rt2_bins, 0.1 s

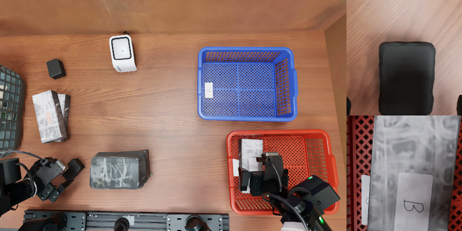R 199 -452 72, 33 8 -94, 3 -100 -7, 97. L 176 236 61, 19 -18 -97, -67 -74 0, 86. Camera 305 -196 699, 13 4 -99, 1 -100 -4

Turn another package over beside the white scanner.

0 128 128 132 128 128 128 0 128 128 123 128 128 128 29
